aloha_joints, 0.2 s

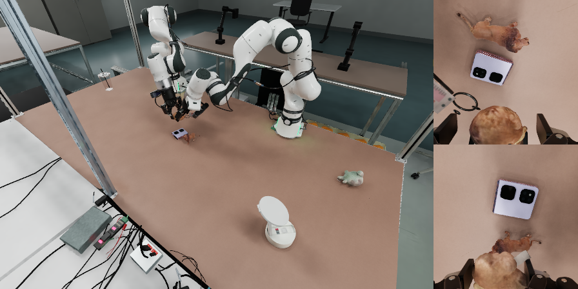R joints 40 21 5 -109 17 144 125, 461 -15 178, 1 31 -95, -100 4 0, 62. L joints -26 18 -21 -118 -31 156 -114, 456 22 181, 5 -51 -86, 99 11 0, 89. Camera 1178 814 892, -60 -44 -66, -59 81 0
[-0.458, 0.323, -0.360, -2.066, -0.545, 2.722, -1.985, 1.00, 0.696, 0.367, 0.091, -1.898, 0.291, 2.509, 2.182, 0.69]

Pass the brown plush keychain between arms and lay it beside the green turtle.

[-0.458, 0.323, -0.361, -2.065, -0.537, 2.722, -1.989, 0.95, 0.696, 0.367, 0.091, -1.898, 0.291, 2.509, 2.182, 0.25]
